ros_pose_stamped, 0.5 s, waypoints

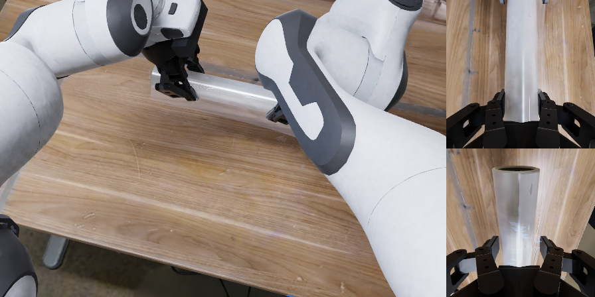R 569 -11 262, -1 34 -94, -100 0 1, 54. L 573 142 251, 0 -40 -92, -100 -1 1, 38. Camera 115 -26 1042, 40 10 -91, 24 -97 0
right_pose: {position: {x: 0.5690, y: -0.0111, z: 0.2616}, orientation: {x: -0.696, y: 0.697, z: 0.127, w: 0.121}}
right_gripper: {position: 0.0542}
left_pose: {position: {x: 0.5728, y: 0.1424, z: 0.2511}, orientation: {x: 0.696, y: -0.689, z: 0.143, w: 0.145}}
left_gripper: {position: 0.0378}

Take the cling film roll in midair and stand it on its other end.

right_pose: {position: {x: 0.5695, y: -0.0264, z: 0.2928}, orientation: {x: -0.694, y: 0.698, z: 0.125, w: 0.122}}
right_gripper: {position: 0.0847}
left_pose: {position: {x: 0.5771, y: 0.1721, z: 0.2754}, orientation: {x: 0.699, y: -0.707, z: 0.081, w: 0.071}}
left_gripper: {position: 0.0002}
